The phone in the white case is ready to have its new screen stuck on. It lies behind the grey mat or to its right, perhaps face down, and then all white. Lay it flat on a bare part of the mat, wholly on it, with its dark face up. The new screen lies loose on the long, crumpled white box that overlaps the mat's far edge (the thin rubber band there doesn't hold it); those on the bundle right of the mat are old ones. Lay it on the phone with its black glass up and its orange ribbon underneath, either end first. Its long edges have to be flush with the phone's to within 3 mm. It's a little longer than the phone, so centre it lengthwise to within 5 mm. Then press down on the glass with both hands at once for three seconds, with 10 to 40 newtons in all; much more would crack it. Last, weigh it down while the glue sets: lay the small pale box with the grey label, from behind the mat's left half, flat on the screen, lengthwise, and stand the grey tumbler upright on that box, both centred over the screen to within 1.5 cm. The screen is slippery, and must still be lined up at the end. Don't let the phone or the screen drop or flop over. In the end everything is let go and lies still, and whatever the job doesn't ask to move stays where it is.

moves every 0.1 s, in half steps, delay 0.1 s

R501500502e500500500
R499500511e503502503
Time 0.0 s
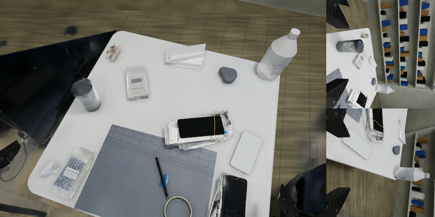C561 R592657277500558581600500501108e553644158 L399628308560527575578500438108e402645198

R497502521504502499500e504504507
R494502533506504500500e503504510
R491506538506504500500e506506513
R488504547506504500500e509508518
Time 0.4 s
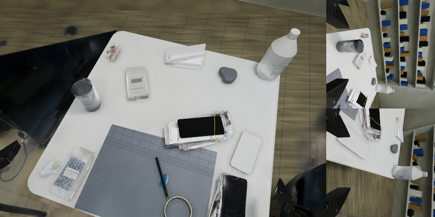C561 R592657282502556583600499498108e553644159 L399628308560527575578500438108e402645198

R485504554507506502500e512508522
R483504559509506502500e513508524
R481506559509508502500e511508524
R476508558507510504500e511508526
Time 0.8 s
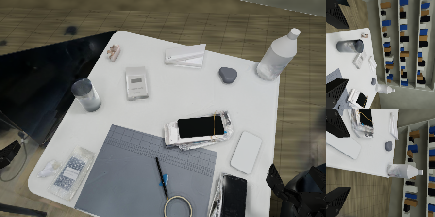C561 R589658292507551586600500492108e555646163 L399628308560527575578500438108e402645198

R474508557505510505500e514508529
R473512553505510505500e514508529
R470516550503512505500e514506529
R468522542500514506500e515506531
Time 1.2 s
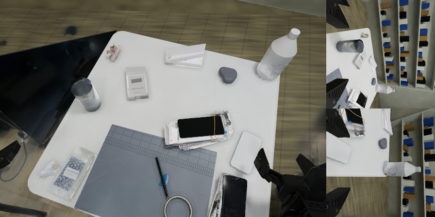C561 R585661303514548587598503483108e558648169 L399628308560527575578500438108e402645198

R469522537497514505500e515506533
R469526531495514505500e515504531
R469530523495514505500e514504529
R473534514493514504500e513502525
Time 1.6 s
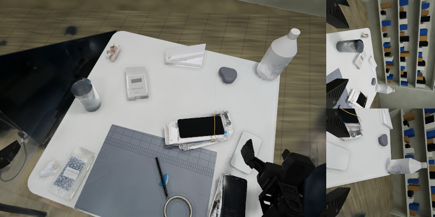C561 R580666309522551583595507471108e561649175 L399628308560527575578500438108e402645198

R472538505488514503500e514502527
R476534502488514501500e514502527
R477532498488512501500e511500524
R481532493488510501500e510500520
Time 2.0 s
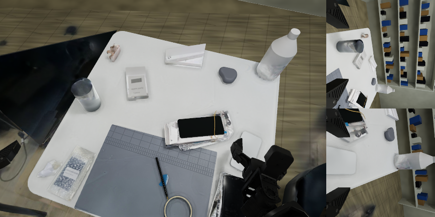C561 R575673309530558576591505459108e563649180 L399628308560527575578500438108e402645198

R485530490489510499500e509500516
R489526489489508499500e508500514
R489522489490506501500e508500512
R496514493493506498500e507500511
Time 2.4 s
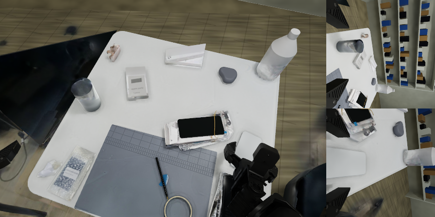C561 R573679307536564568588502453108e564649183 L399628308560527575578500438108e402645198

R495508497e503500505
R496502499e501500502
hold
hold
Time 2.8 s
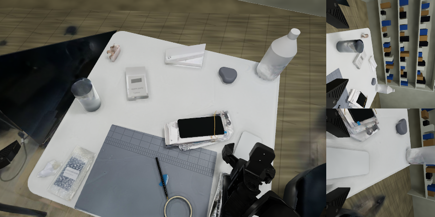C561 R572681306537565566587500451108e565649184 L399628308560527575578500438108e402645198

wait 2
R502514499500500500490
R502528499500500500490
R499534496498498501492
R497530495
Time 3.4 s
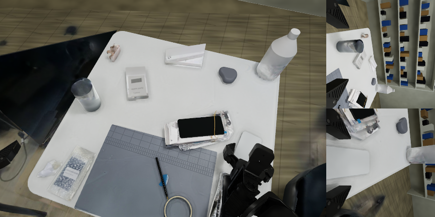C561 R572683306537565566587500451100e565649183 L399628308560527575578500438108e402645198

R499516498498500501460
R498508499498500501460
R498504499500500500460
R500502500500500500460
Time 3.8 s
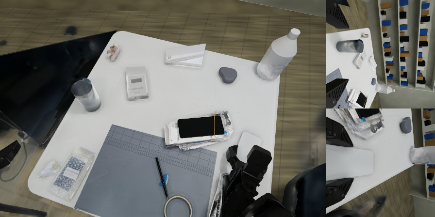C561 R572686306537565566587500451075e565649182 L399628308560527575578500438108e402645198

R500502500500500500460
R500502500500500500460
R500494500
R500484500
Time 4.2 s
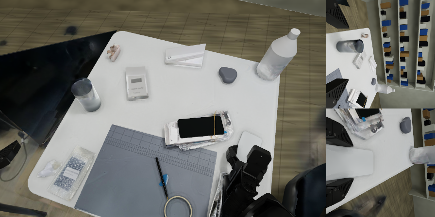C561 R572686306537565566587500451075e565649182 L399628308560527575578500438108e402645198

R500474500
R501462504
R502448506
R502440506
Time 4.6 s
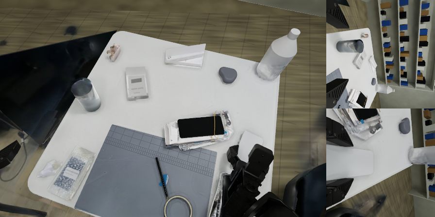C561 R572682305537566565587499451075e565649184 L399628308560527575578500438108e402645198

R502430508e511498526
R502426508e513498532
R504450507
R504476507
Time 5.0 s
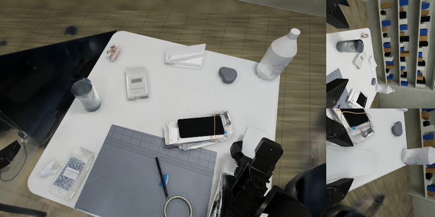C561 R572670305537566565587499451075e567649188 L399628308560527575578500438108e402645198

R501496502
R501496502
R501496502
R501496502
R499496502
R499496502
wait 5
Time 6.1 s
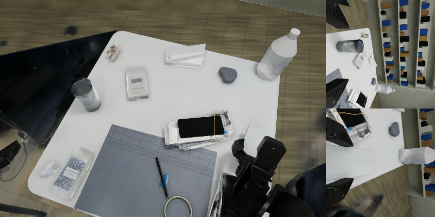C561 R572669306537565566587500451075e567649189 L399628308560527575578500438108e402645198

R491500506501498504490e501500502
R466498521505492511490e502500508
R430496542512484520490e504498514
R393490558516476529490e508498521
R364480566518470537490e510496528
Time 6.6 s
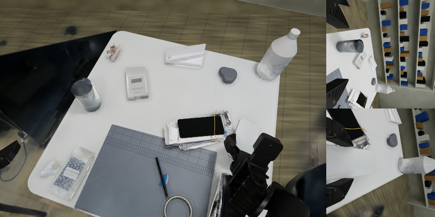C561 R562667312524565572590512459075e567649191 L399628308560527575578500438108e402645198

R343466569522466542490e510496537
R327452565523462548490e510494539
R322440554526462551490e513492540
R326426545526462551490e515490541
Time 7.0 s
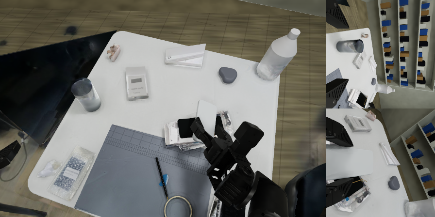C561 R528659325484552584587547487075e569648198 L399628308560527575578500438108e402645198

R336420530524462551490e514488544
R354408521527466553490e514486544
R379410512526472549490e515484541
R402416504525474545490e515484541
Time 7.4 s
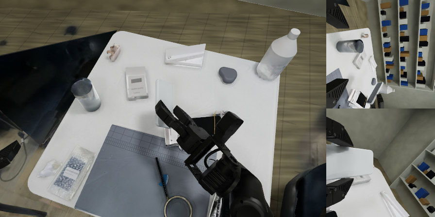C561 R495640331447521582561576519075e572645206 L399628308560527575578500438108e402645198

R425424499524478541490e514484538
R451434501521484538490e514482536
R469444500519490532490e513482532
R485456500517492526490e514484527
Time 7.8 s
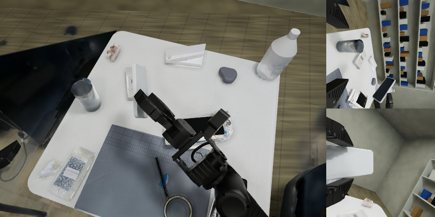C561 R481623331434489575532586540075e574642213 L399628308560527575578500438108e402645198

R496466499516494521490e510486522
R502476501515498517490e509488518
R504484501509500512490e506490515
R502494499505500505490e504494507
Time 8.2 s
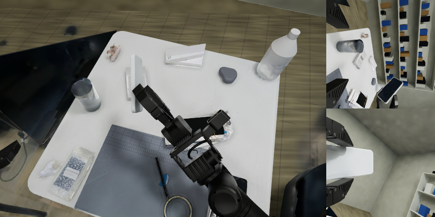C561 R480615331435471570517585551075e576640218 L399628308560527575578500438108e402645198

R502496501e502498501
hold
hold
hold
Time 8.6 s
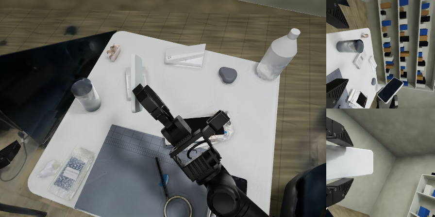C561 R480615331435469570516584552075e577639218 L399628308560527575578500438108e402645198

hold
L505498503501502498500e501500502
L518494512504504491500e498502507
L536486526506508484500e498506515
L554478537508512475500e495508526
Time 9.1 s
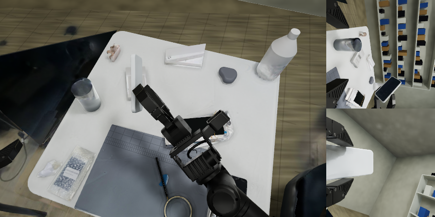C561 R480615331435469570516584552075e577639218 L401627310563523574577497436108e402645199

L570472545508516467500e494510533
L581470548506518459500e495512536
L590464550505520455500e496512540
L596462549500522452500e495512545
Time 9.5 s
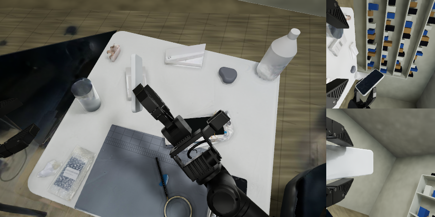C561 R480615331435469570516584552075e577639218 L416620319574501567567482428108e401647205

L599462546495524450500e496512547
L601466543488524449500e497510549
L602470539483526451500e497508549
L601476535479528452500e497506549
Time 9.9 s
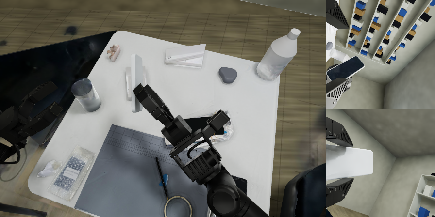C561 R480615331435469570516584552075e577639218 L436611328579475556543457420108e400649214

L600486531474528457500e498506546
L597496528469526463500e499504544
L593502523468526467500e499502542
L588510518468526473500e498502540
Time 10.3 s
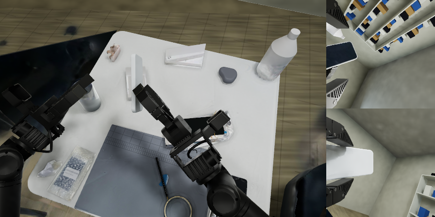C561 R480615331435469570516584552075e577639218 L455608335579461547511433426108e399650223

L580514514470524479500e499500535
L570516506473522484500e500500529
L559518503477518490500e500500523
L544516501483512492500e500500516
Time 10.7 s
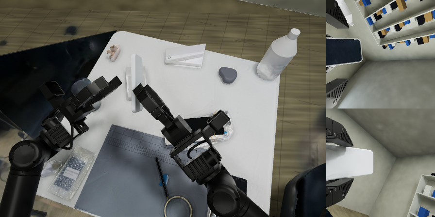C561 R480615331435469570516584552075e577639218 L470610337580459543490419442108e399650229

L527510501491508496500e499500511
L511504501e500500506
hold
hold
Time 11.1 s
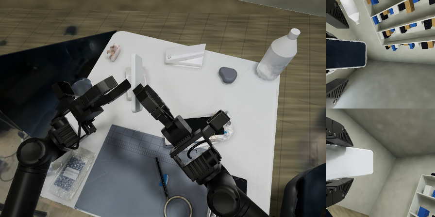C561 R480615331435469570516584552075e577639218 L475612337581459542485416448108e399650231

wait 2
L504498501500500500491
L508498500500500500491
L510498499500500500492
L510498497500500500495
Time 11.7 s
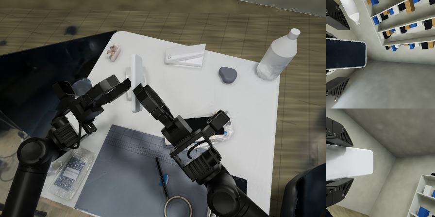C561 R480615331435469570516584552075e577639218 L475612337581459542485416448102e400650231

L508498498
L508498500
L506500500
L506498500
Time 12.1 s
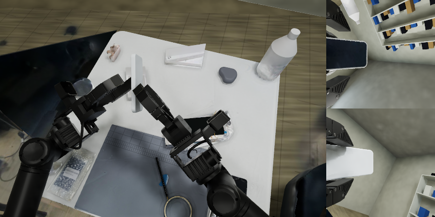C561 R480615331435469570516584552075e577639218 L477612337581460542485416448098e400651231

L508498500
L510498497
L510498497e495498503
L508498500e493496504
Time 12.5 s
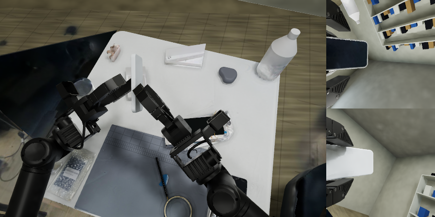C561 R480615331435469570516584552075e577639218 L478611337581459542485416448098e401651231

L510502497
L508502498
L506500498500502500460
L502500499500500500460
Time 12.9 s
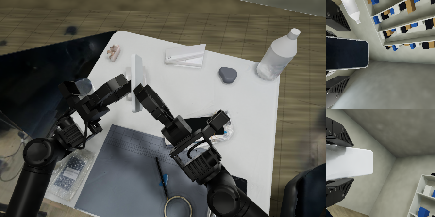C561 R480615331435469570516584552075e577639218 L480611337581459542485416448096e400651232

L502500499500500500460
L502500499500500500460
L500500500500500500460
L500502500500500500460
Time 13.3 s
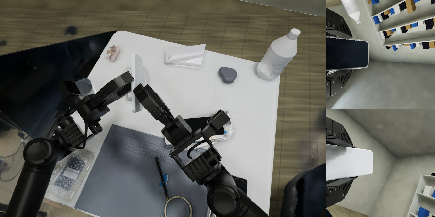C561 R480615331435469570516584552075e577639218 L480611337581459542485416448075e400651232

L502502499500500500460
hold
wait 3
R499500498500500500514
R499500498500500500514
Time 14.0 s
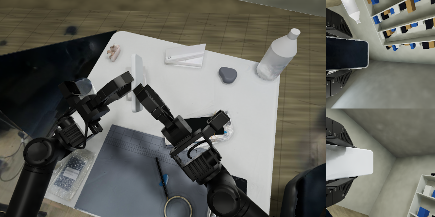C561 R480615331435469570516584552075e577639218 L480611337581459542485416448075e400651232

R499500498498500501512
R500502500498500501506
R500504500
R500506500
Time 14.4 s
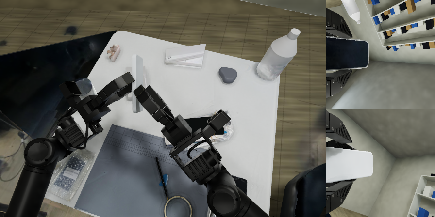C561 R480614331436468570516584553088e577639218 L480612337581460542485416448075e401651232

R500506500
R500506500
R505508495500498500520
R510510489500498500520
R516514481498500499516
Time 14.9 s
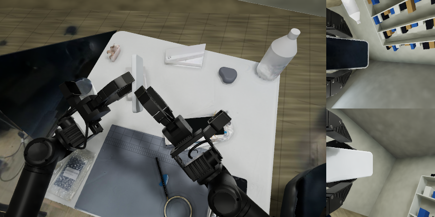C561 R481614331435468569515584553097e578639218 L480612337581460542485416448075e401651232

R518512474498500501507
R525514470
R525516470
R521512478
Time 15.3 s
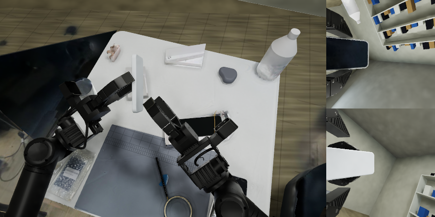C561 R485617326435469570515584552108e581638213 L480612337581460542485416448075e401651232

R516510481
R514508482
R512508484
R511506487
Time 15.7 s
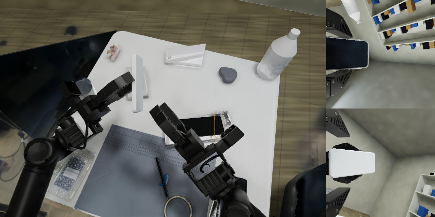C561 R488619322435469570515584552108e584638209 L480612337581460542485416448075e401651232

R511504489
R509506487
R509506487
R508504490
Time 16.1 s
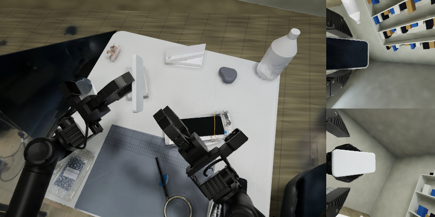C561 R490620320435469570515584552108e586637207 L480611337581460542485416448075e401651232

R505502495
hold
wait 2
R498500499503500497500e501500502
R492498502512496492500e500496515
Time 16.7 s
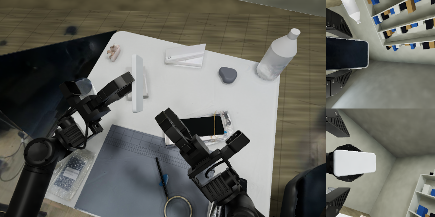C561 R491620319435469570516584552108e587636206 L480611337581460542485416448075e401651232

R485500506524492483500e500492531
R475506509536490472500e500486546
R467514507544484463500e501480558
R464530506548476456500e500472568
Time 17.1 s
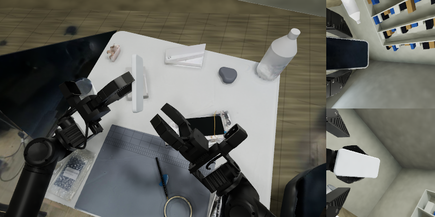C561 R488620319426465558523568570108e587634212 L480611337581460542485416448075e401651232

R468550504550472449500e500464577
R478576504548468441500e500456579
R495600505544464434500e499448579
R526616514540462427500e499440579
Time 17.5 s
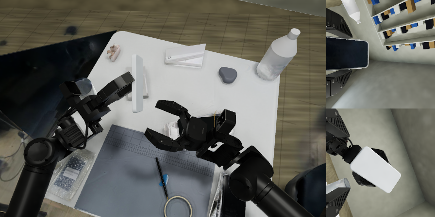C561 R482633318406482528522529593108e587627226 L480611337581460542485416448075e401651232

R562624521533462423500e498434575
R597620530523466423500e497432567
R626606536515470425500e495432559
R643582538510476429500e495434551
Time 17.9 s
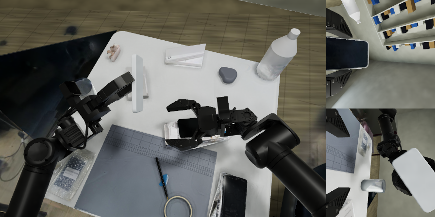C561 R496659320405532500501502600108e587615240 L480611337581460542485416448075e401651232

R649556538504484437500e496438540
R635534532500490448500e496446532
R606518525500494461500e497460521
R566506515500498477500e497476513
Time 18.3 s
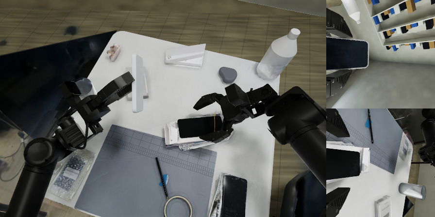C561 R524671325427567491489502599108e586604247 L480611337581460542485416448075e401651232

R525500508500500492500e500488506
R507502502
hold
hold
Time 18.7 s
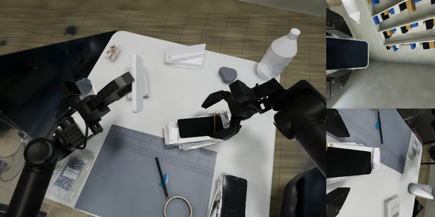C561 R530671327431572490489503599108e586601249 L480611337581460542485416448075e401651232

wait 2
R498514499501502498494
R493528498501502498494
R493532496499502498491
R495530495499502498494
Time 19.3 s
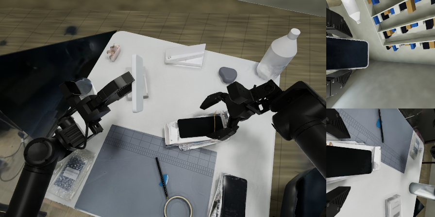C561 R529674327432573492490502599103e586602249 L480611337581460542485416448075e401651232

R497516497499502498488
R499508498500500500488
R500504500500500500488
R502504499500500500488
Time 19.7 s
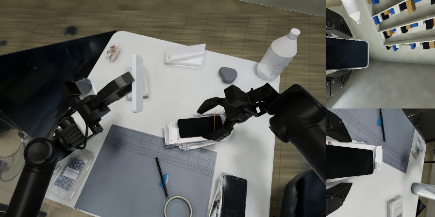C561 R528676327432573492490502600090e585603249 L480611337581460542485416448075e401651232

R499504498500500500488
R499504498500500500488
R499504498499500498488
R499504498499500498488
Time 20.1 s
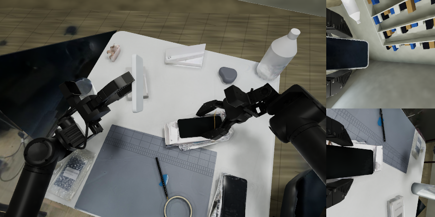C561 R528676326432573492490502600076e585603249 L480611337581460542485416448075e401651232

R502502499500500500488
R502502499500500500494
R502502499500502500494
R500494500500500500494
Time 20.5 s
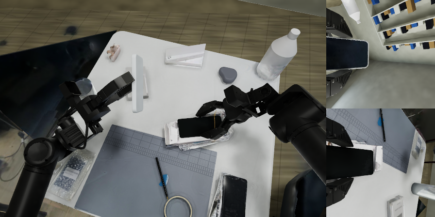C561 R528676326432573492490502600074e585603249 L480611337581460542485416448075e401651232

R500486500500500500504
R500474500
R502464501
R501454504
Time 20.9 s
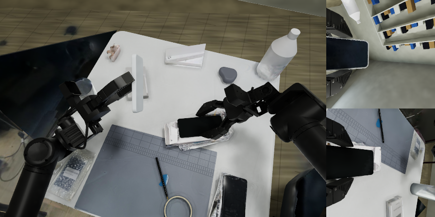C561 R528673326432573492490502599074e587602248 L480611337581460542485416448075e401651232

R501446502
R501462502
R501484502
hold
